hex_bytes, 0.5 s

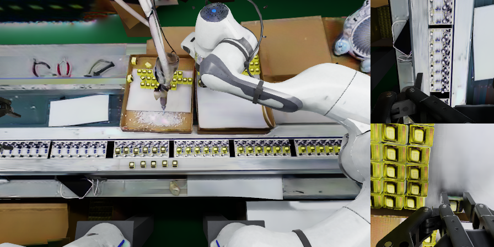R 67 740 403, 0 100 0, 9 0 -100, 24. L -486 561 147, 0 100 0, 0 0 100, 88. Camera 762, 0 96 29, 100 1 0

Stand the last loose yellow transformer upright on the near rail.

8058066C2800800800FFE800800800800800800000
